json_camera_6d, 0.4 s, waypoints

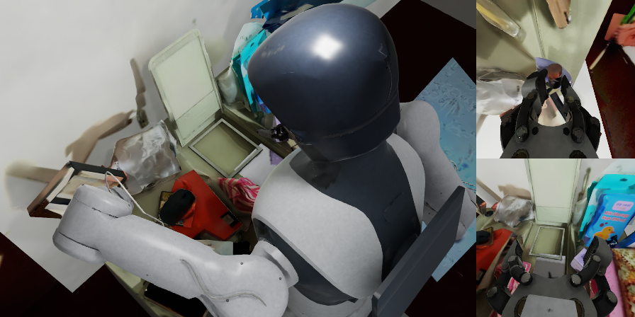R 90 -125 1340, -79 -35 50, 58 -69 44, 121. L -358 204 1297, -20 33 92, -68 63 -38, 22. Camera 1319, 0 -52 -86
{"right": {"position": [0.090, -0.125, 1.340], "rotation": [-0.187, -0.634, -0.751, 0.579, -0.689, 0.437], "gripper": 0.121}, "left": {"position": [-0.358, 0.204, 1.297], "rotation": [0.705, 0.702, -0.099, -0.679, 0.629, -0.379], "gripper": 0.022}}

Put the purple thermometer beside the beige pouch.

{"right": {"position": [0.090, -0.125, 1.340], "rotation": [-0.187, -0.634, -0.751, 0.579, -0.689, 0.437], "gripper": 0.121}, "left": {"position": [-0.361, 0.217, 1.314], "rotation": [0.704, 0.703, -0.097, -0.680, 0.629, -0.378], "gripper": 0.000}}
